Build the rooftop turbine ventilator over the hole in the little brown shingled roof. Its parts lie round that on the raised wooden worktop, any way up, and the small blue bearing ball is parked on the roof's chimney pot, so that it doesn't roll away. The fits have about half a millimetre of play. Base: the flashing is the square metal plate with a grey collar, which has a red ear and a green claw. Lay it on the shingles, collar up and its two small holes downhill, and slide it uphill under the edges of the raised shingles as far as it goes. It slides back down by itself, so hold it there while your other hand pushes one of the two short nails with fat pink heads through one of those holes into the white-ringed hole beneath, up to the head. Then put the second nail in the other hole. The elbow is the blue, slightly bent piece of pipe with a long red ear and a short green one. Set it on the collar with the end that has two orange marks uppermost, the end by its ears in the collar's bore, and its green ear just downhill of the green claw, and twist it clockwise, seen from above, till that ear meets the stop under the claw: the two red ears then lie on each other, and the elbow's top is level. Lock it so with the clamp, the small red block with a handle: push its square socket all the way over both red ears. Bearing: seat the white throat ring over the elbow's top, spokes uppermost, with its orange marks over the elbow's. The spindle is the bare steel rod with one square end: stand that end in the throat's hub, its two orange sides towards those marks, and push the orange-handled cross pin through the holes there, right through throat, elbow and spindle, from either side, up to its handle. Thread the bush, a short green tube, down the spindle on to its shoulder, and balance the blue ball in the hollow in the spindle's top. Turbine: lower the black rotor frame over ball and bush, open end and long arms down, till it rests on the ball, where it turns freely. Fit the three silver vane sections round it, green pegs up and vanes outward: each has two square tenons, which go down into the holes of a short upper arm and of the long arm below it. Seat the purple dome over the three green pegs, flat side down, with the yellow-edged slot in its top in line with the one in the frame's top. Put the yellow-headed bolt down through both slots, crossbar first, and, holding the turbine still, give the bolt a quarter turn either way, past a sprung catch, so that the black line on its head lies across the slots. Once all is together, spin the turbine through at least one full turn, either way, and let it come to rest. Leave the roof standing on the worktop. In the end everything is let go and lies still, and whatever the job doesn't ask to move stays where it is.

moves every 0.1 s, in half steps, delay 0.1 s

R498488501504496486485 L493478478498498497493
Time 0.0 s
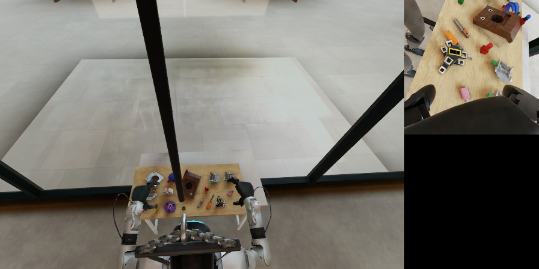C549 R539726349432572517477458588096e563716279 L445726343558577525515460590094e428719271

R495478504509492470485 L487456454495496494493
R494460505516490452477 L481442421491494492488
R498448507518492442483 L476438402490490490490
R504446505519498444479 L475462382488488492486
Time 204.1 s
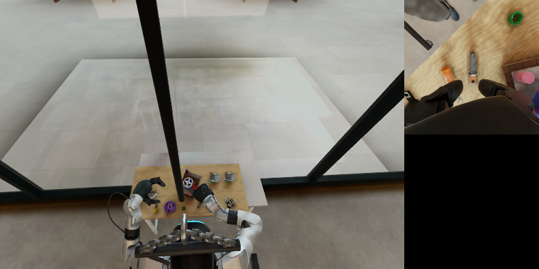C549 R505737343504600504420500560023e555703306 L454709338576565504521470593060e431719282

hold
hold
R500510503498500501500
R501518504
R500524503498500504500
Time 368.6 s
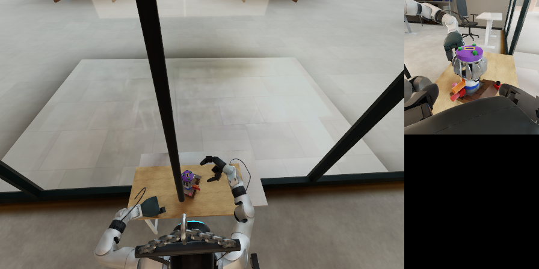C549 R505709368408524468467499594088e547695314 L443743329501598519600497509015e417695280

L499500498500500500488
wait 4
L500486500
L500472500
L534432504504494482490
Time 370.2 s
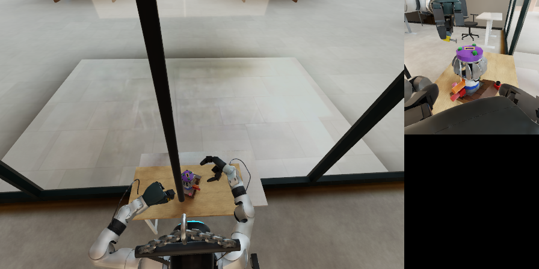C549 R505709368408524468467499594088e547695314 L466705334556581518574441533015e416690280

L507428573472480433490
L512440573472486438490
L518452568471492447490
L522454557477498462490
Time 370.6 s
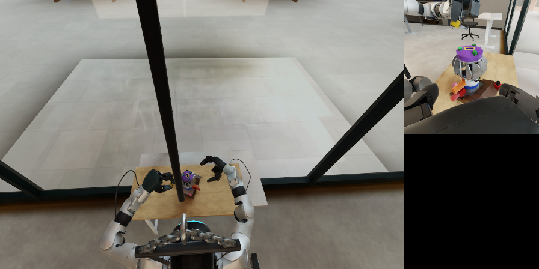C549 R505709368408524468467499594088e547695314 L468695344579560513548427548015e419695287

L525456544485500474490
L514472524493500488490
L506488511496500495490
L501494504
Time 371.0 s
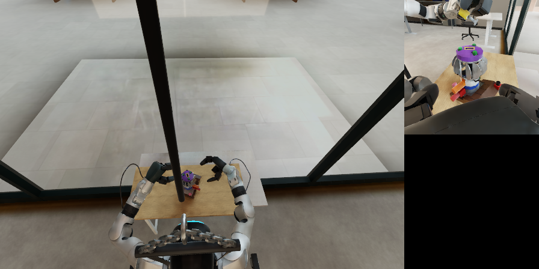C549 R505709368408524468467499594088e547695314 L472690351587549509537425555015e423697294

L504492502
L504490502
L504490499
L503492500
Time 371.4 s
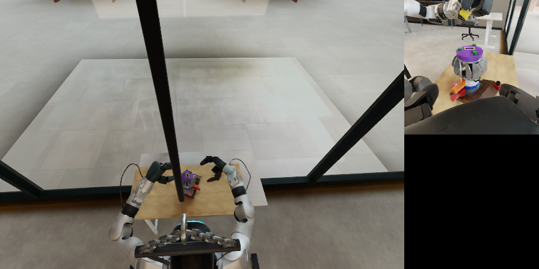C549 R505709368408524468467499594088e547695314 L472689351587549509537426556015e424697295

L502496499
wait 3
L497488522492494506490
L498480545481488515490
L496490562460482517490
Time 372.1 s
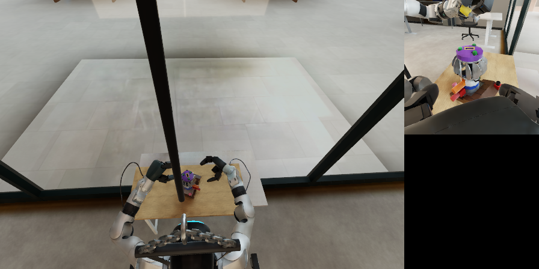C549 R505709368408524468467499594088e547695314 L472686354585552509538428557015e425695297

L494510563443480515490
L500522548433484505490
L506528533429490497490
L518530514429498490490
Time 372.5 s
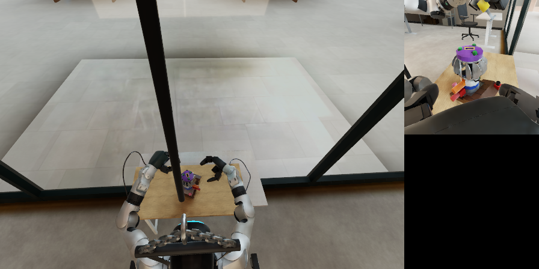C549 R505709368408524468467499594088e547695314 L474686363582557496536454581015e431689305

L525528503430502486490
L528526493434506484490
L536524487436510484490
L535522483446512487490
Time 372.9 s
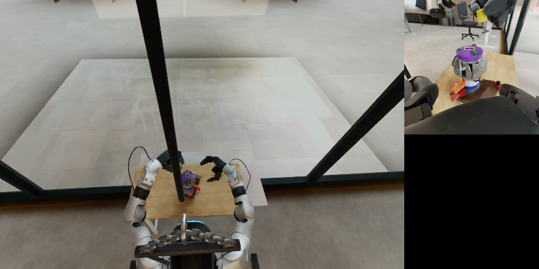C549 R505709368408524468467499594088e547695314 L479689362587542473536485592015e437688309

L532522482454512488490
L520518487468508492490
L514516492479506496490
L508510497492502499490
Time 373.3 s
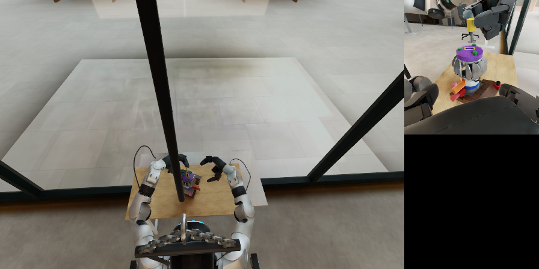C549 R505709368408524468467499594088e547695314 L483692359587528460541503591015e440688311

L504506499
L502504499
L502504499
L502504499
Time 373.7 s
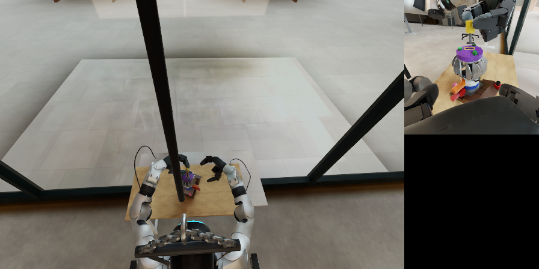C549 R505709368408524468467499594088e547695314 L484692359587527459541503591015e441688311

L502504499
L500504500
hold
hold
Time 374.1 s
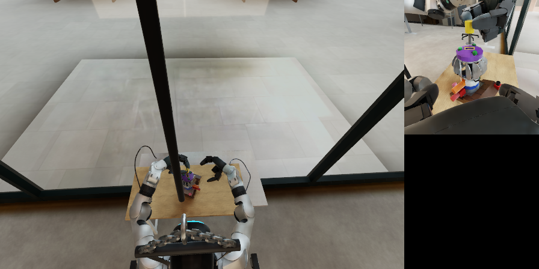C549 R505709368408524468467499594088e547695314 L484692359587528459541504591015e441688311

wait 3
L502504499
L503508500498500501490
L503506500
L503504500
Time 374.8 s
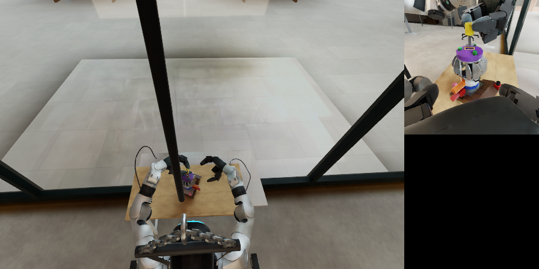C549 R505709368408524468467499594088e547695314 L484693359587527459541505591015e441688311

L500504500
L502506499
L502506499
L503506500
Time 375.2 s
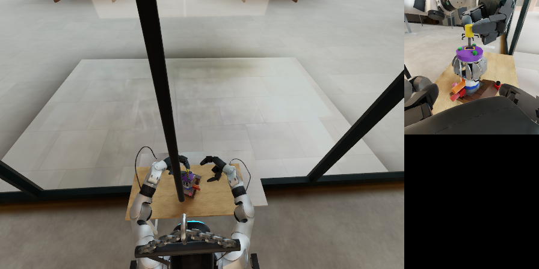C549 R505709368408524468467499594088e547695314 L484694359587527459541505591015e441689311

L501506502
L501508502
L498508501
L500508500
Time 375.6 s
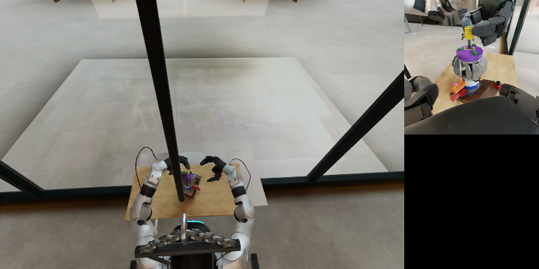C549 R505709368408524468467499594088e547695314 L484695359587527459541505591015e441690311

L501512502
L501514502
L503512500
L500512500
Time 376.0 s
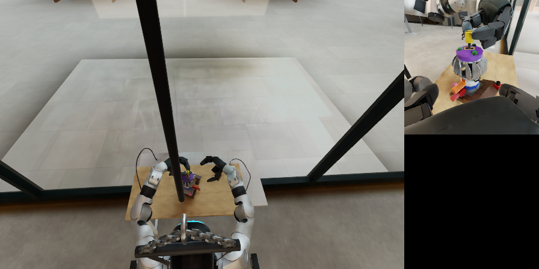C549 R505709368408524468467499594088e547695314 L484697359587527459541505591015e441691311

L500514500
L503510500
L503512500
L501514502
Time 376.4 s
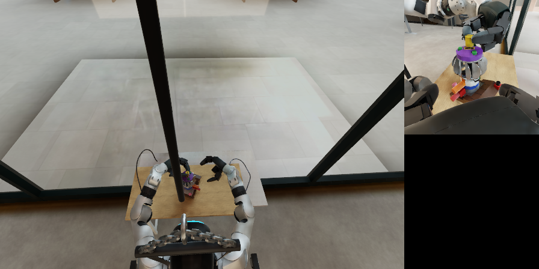C549 R505709368408524468467499594088e547695314 L484699359587527459541505591015e440692311

L500512500
L501506502
hold
hold
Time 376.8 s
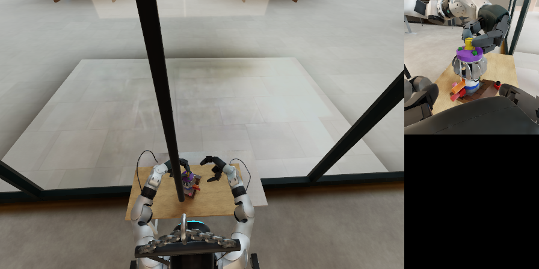C549 R505709368408524468467499594088e547695314 L484701359587527459542504591015e441693311

hold
hold
R473502488503492500500 L500502500500500500521
R446504477506484498500 L500502500500500500521
R432518475502492499500 L500502500500500500517
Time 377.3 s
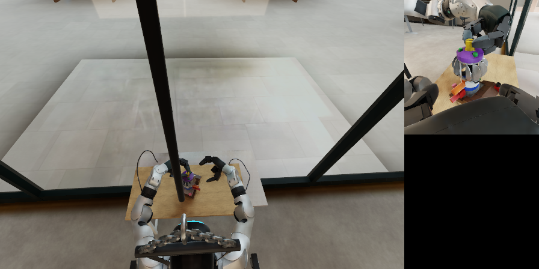C549 R501708366410524465463497593088e547696314 L484701359587528459541505591019e441693311

R436534477496506498500 L500498500500500500511
R444534481494510499500 L500498500500500500508
R451524483496506501500 L500498500500500500507
R470512491 L491494505500500500506
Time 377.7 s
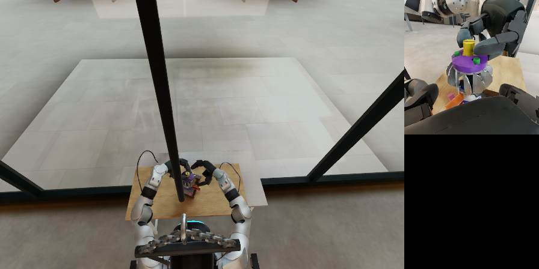C549 R490713363409525467466498594088e544699314 L484701359587528459541505591025e441693311

R489508496 L483490508500500500505
R499504498 L474488513502500499505
R499504498 L468486515502500499505
R498504497 L477468506509508508505
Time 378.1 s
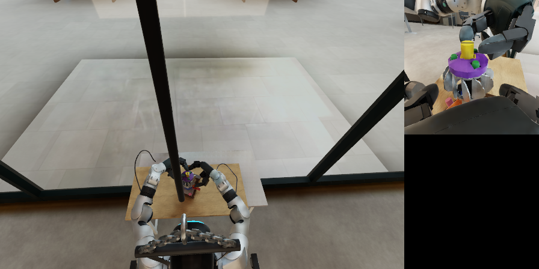C549 R489713362409524467466499594088e543700314 L480700361587527459541505591026e441690311

R498504497 L489450496515518519505
R499504498 L506448482522528534505
L514458473523532545500
L519472469525534554500
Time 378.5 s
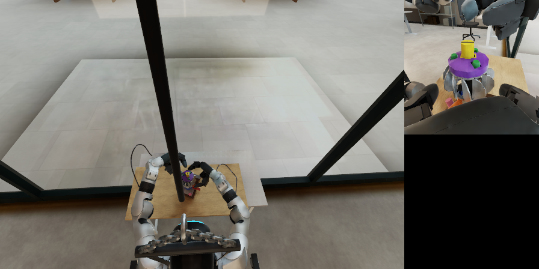C549 R489714362409524467466499594088e543700314 L480692360578542454550502586026e443684313

L519480469526532559500
L513490474526526561500
L508494478524522563500
L503500488525516564500
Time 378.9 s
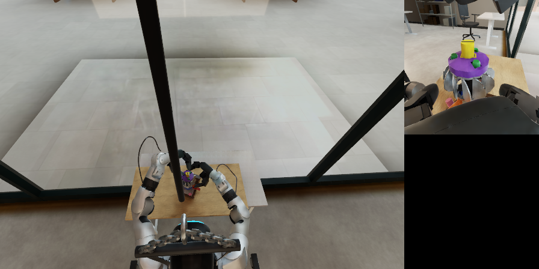C549 R489714362409524467466499594088e543700314 L483687355550571451564508576026e445677313

L499502493527512563500
L497506500530506563500
L495508504530502563500
L493510508533498564500
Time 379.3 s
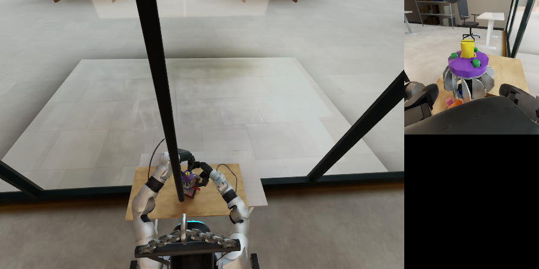C549 R489714362409524467466499594088e543700314 L484687354516591462565519574026e448671313

L492510512536494561500
L492510516539492559500
L492510519542490556500
L495510522548490554500
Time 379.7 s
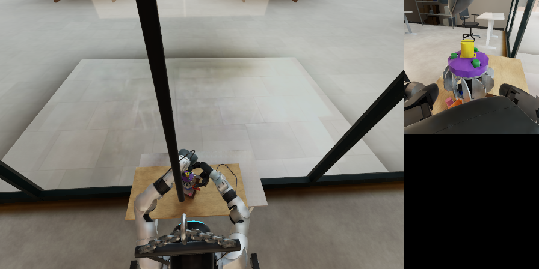C549 R489714362409524467466499594088e543700314 L484688355481597482556526579027e451668313

L496508521551488551500
L504510518553490547500
L504510515553492545500
L506508511551494539500
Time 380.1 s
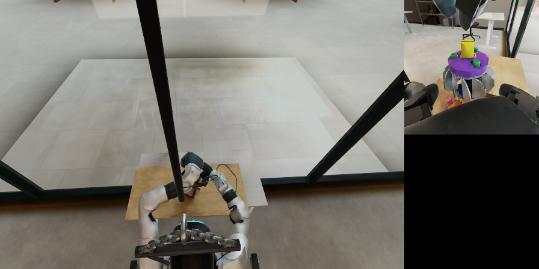C549 R489714362409524467466499594088e543700314 L485691357453588507547518587027e456668314

L508506507547494534500
L505506503539496523500
L501508502532496518500
L495502504520496509500
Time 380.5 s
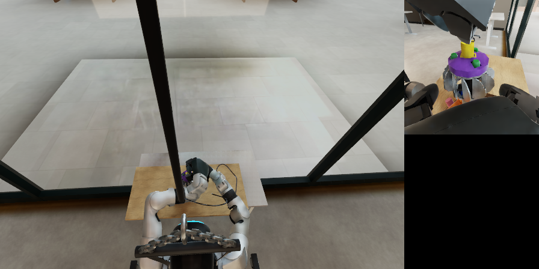C549 R489714362409524467466499594088e543700314 L487694357438574527544505590027e461669314

L495498504511498504500
L494494505506496501500
L495496504
L495496504
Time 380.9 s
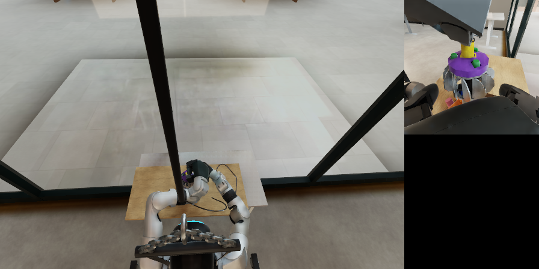C549 R489714362409524467466499594088e543700314 L487695357435570530544502590027e462670314

L495494507
L497496505
L497496502
hold
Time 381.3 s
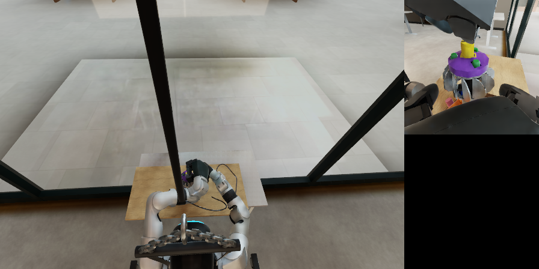C549 R489714362409524467466499594088e543700314 L487694358435570530542500591027e462670314

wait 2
R492502496
R484504492
R477506490
R478504492
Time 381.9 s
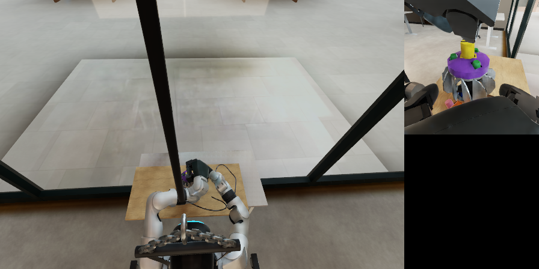C549 R487714361409524467466499594088e543700314 L487694358435570530542500591027e462670314

R481504492
R485504494
R485504494
R482504494
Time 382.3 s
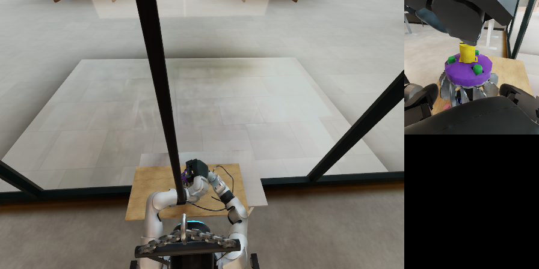C549 R484715360409524467466499594088e541701314 L487694358435570530542500591027e462670314

R486502496
R493502498
hold
hold
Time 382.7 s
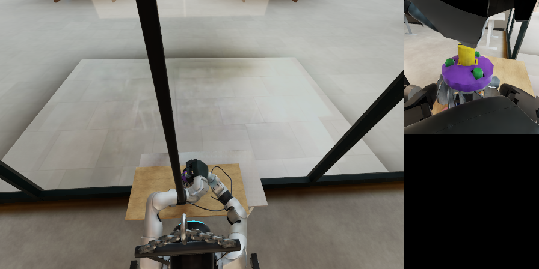C549 R482716360409524467466499594088e541702314 L487694358435570530542500591027e462670314

hold
R499500498502500499495
R499500498502500499495
R500500500502500499489
R501500502502500499489
R500500500500500500489
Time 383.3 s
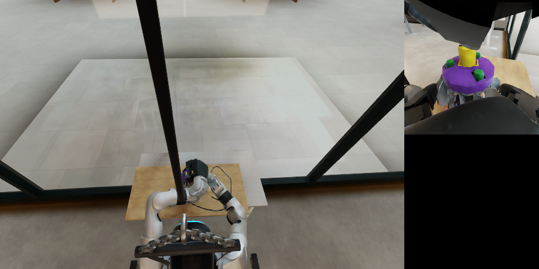C549 R482716359409524467466499594082e541702314 L487694358435570530542500591027e462670314

R501500502500500500489
R501498502500500500489
R501498502500500500495
R501500502500500500495
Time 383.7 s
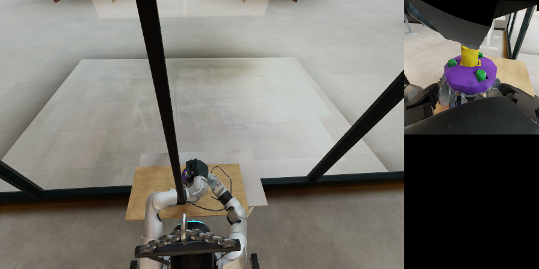C549 R482716359409524467466499594080e541702314 L487694358435570530542500591027e462670314

R501500502500500500495
R501500502500500500505
hold
hold
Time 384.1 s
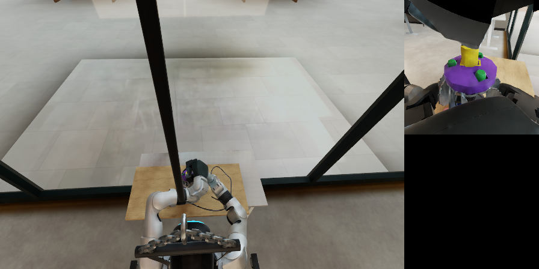C549 R482716359409524466465499594080e541702314 L487694358435570530542500591027e462670314

L497510502500502500500
L494516505
L492520506499504498500
L492520506
L495514504
L497512502
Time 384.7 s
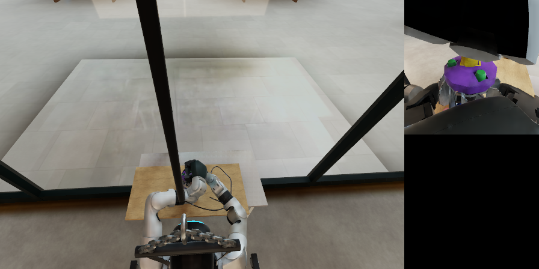C549 R482716359409524466465499594080e540702314 L485697359436570531544500590027e461672315

L495514504
L495518504
L495516504
L497510502
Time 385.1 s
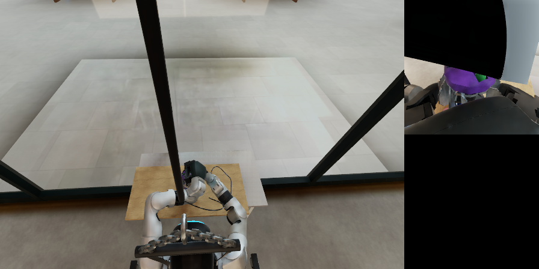C549 R482716359409524466465499594080e540702314 L484699359436570531544500590027e460673315

L498504501
hold
hold
L500504500500500500471
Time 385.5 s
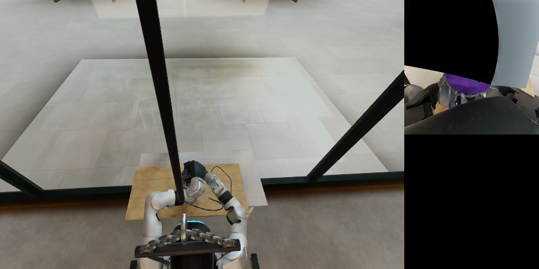C549 R482716359409524466465499594080e540702314 L484699359436570531544500590027e460674315

L500504500500500500471
L500502500500500500481
L502502499499500498488
L502502499499500498488
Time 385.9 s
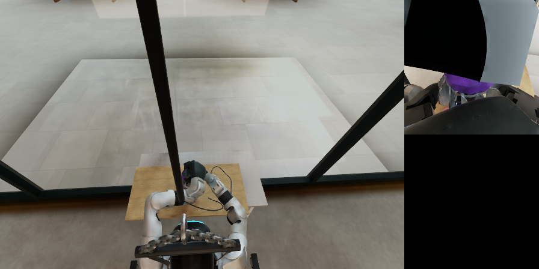C549 R482716359409524467465499594080e540702314 L484699359436571531544500590016e459674315

L502502499499500498488
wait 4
L500502500500516500490
L498500501503530500490
L499500498501540502490
L505500496501544502490
L506500498498546501490
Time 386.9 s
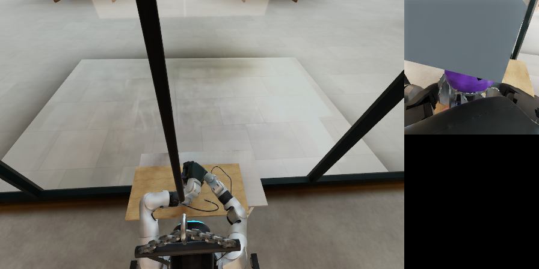C549 R482716359409524467465499594080e540702314 L483700360445571544561498580016e452674314

L506500498498546501490
L505500496498546501490
L508500497498546501490
L509502495497546500490
